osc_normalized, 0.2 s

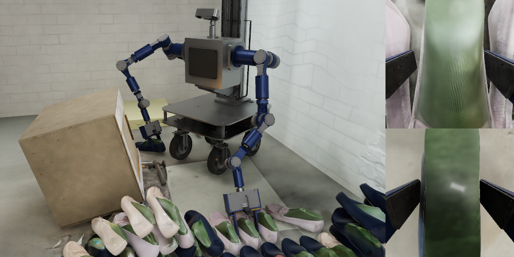R 147 -350 48, -6 41 -91, 99 14 0, 73. L 488 603 29, 26 44 -86, 85 -52 0, 86. Camera 1574 1257 960, -70 -63 -34, -67 74 0

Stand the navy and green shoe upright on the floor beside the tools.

[-0.002, 0.014, -0.018, -0.016, -0.006, 0.000, 0.25, -0.001, 0.001, -0.013, 0.000, 0.000, 0.000, -1.00]
